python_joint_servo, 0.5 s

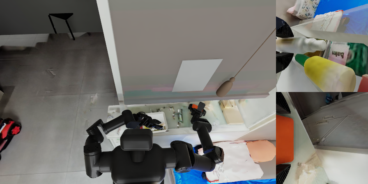R joints 4 -50 3 -87 -68 17 -31, 504 -589 12, 70 -43 -57, -52 -85 0, 103. L joints -45 18 -66 -103 -123 -54 8, 322 -206 74, -3 -80 -60, 93 20 -30, 31. Camera -130 4 1331, 53 -3 -85, -5 -100 0
right.servo_j([0.067, -0.874, 0.045, -1.521, -1.194, 0.298, -0.549])
right.gripper.move(0.103)
left.servo_j([-0.790, 0.314, -1.146, -1.800, -2.139, -0.941, 0.136])
left.gripper.move(0.031)

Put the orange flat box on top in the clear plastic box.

right.servo_j([0.058, -0.872, 0.048, -1.510, -1.192, 0.296, -0.544])
right.gripper.move(0.083)
left.servo_j([-0.788, 0.310, -1.152, -1.791, -2.146, -0.933, 0.140])
left.gripper.move(0.020)
